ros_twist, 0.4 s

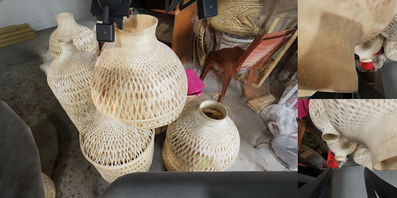R 560 -19 1007, 50 27 -83, -47 88 0, 46. L 566 154 954, 57 -6 -82, 12 99 1, 11. Base. Camera 63 61 1127, 70 0 -71, -1 -100 0

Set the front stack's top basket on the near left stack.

right_twist: {linear: {x: -0.045, y: -0.044, z: 0.025}, angular: {x: 0.00, y: -0.04, z: 0.00}}
right_gripper: {position: 0.046}
left_twist: {linear: {x: -0.058, y: 0.248, z: 0.009}, angular: {x: 0.00, y: 0.01, z: 0.51}}
left_gripper: {position: 0.000}
cmd_vel: {linear: {x: 0.000, y: 0.000}, angular: {z: 0.000}}
